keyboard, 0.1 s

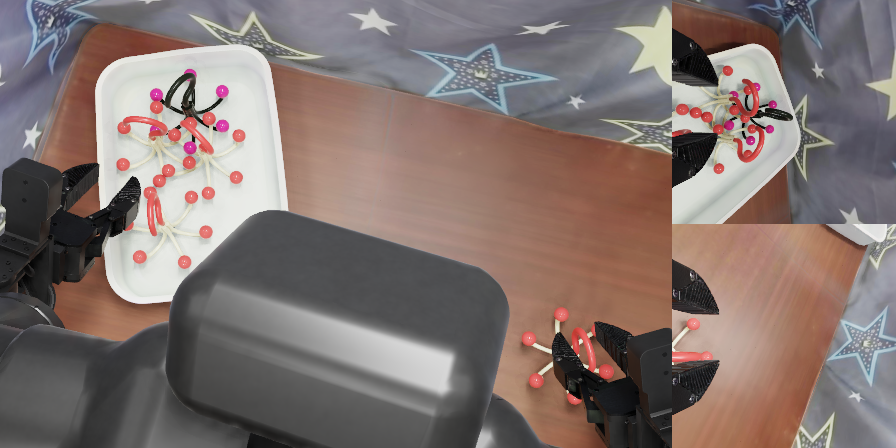R 290 991 83, -17 77 62, 96 0 27, 41. L -273 977 272, 25 67 70, 94 0 -34, 42. Camera 1179, 0 98 22, 100 0 0

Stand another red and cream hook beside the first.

R> a23 w13 i1 q2 j1
